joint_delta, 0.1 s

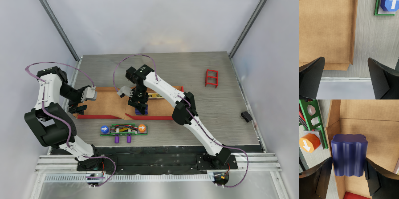R joints 48 151 154 -91 -22 -37, 284 75 73, -27 27 -92, 96 -4 -29, 55. L joints 22 95 83 -87 22 114, 270 378 135, 0 -41 -91, -100 -1 1, 80. Camera -112 24 853, 50 1 -87, -1 -100 -2

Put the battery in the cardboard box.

R496429355618500501459 L500500500500500500501
